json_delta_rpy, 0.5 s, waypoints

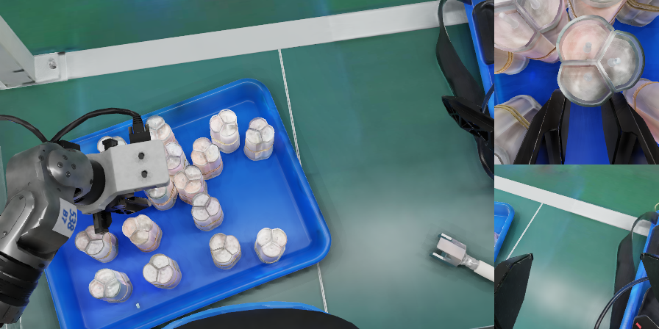R 296 -264 181, 72 35 -60, 40 -92 -5, 82. L 269 112 28, 2 -42 -91, -100 -6 1, 21. Camera 101 6 707, 27 -4 -96, -14 -99 0

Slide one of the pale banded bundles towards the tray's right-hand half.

{"right": {"position": {"x": 0.0, "y": 0.1, "z": 0.0}}, "left": {"position": {"x": 3.4, "y": -32.1, "z": 1.7}, "rotation": {"roll": 1.0, "pitch": -0.7, "yaw": -3.3}, "grip": 0.24}}
